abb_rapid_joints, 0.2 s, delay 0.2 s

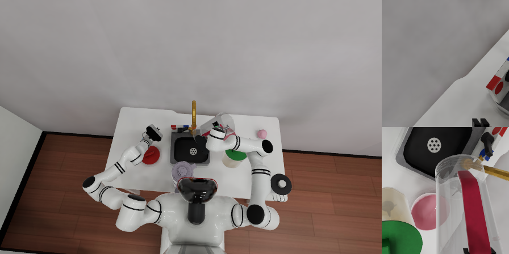R joints 85 87 67 94 54 -116 133, 432 -113 354, 52 -16 -84, 75 54 37, 26. L joints -20 -75 -59 -107 156 -46 -10, 474 253 204, 73 -13 -67, -56 -68 -48, 4. Camera -23 16 1345, 42 2 -91, 5 -100 0
T_ROB_R: MoveAbsJ [85.3,87.1,67.5,94.5,53.7,-116.2,132.6], vmax, fine, tool0;
T_ROB_R: g_MoveTo 26.0;
T_ROB_L: MoveAbsJ [-19.6,-74.7,-59.1,-107.4,155.5,-46.0,-10.3], vmax, fine, tool0;
T_ROB_L: g_MoveTo 4.2;

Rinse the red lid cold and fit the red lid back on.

T_ROB_R: MoveAbsJ [100.5,94.9,49.7,84.0,52.2,-119.0,136.6], vmax, fine, tool0;
T_ROB_R: g_MoveTo 0.0;
T_ROB_L: MoveAbsJ [-19.5,-74.9,-59.3,-107.4,155.4,-46.1,-9.8], vmax, fine, tool0;
